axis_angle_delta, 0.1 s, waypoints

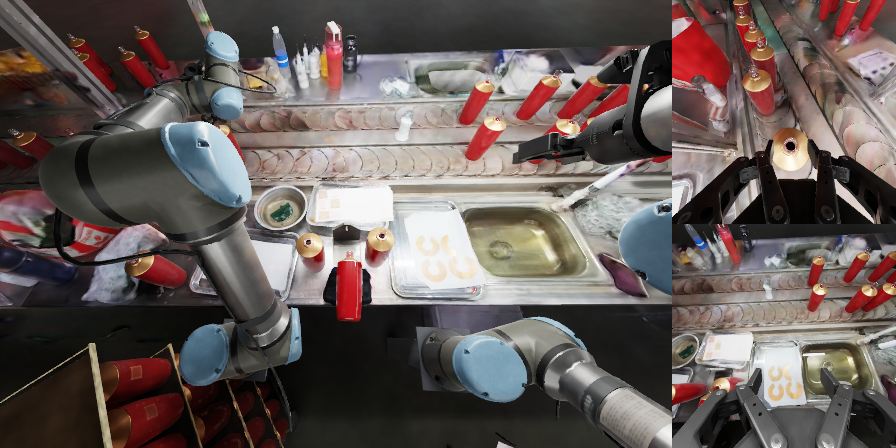R 368 -370 429, 49 0 -87, 0 -100 0, 87. L 726 490 227, 15 56 -81, 97 -26 0, 55. Camera 48 2 766, 45 4 -89, 4 -100 -3

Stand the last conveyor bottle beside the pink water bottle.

right gripper: 8.8
left position: 0.1 0.4 -0.8; rotation: -0.96 0.07 -0.28 0.2; gripper: 5.5
